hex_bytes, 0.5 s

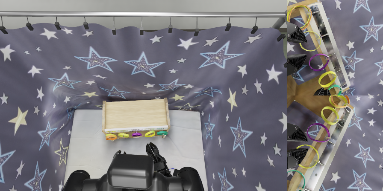R 34 1224 162, -45 -36 82, 83 -51 24, 14. L -131 1217 113, 33 -25 91, 89 41 -21, 24. Camera 1498, 0 93 37, 100 0 0

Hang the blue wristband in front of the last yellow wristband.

6227733A88D6283A16D23800800800800800800C60
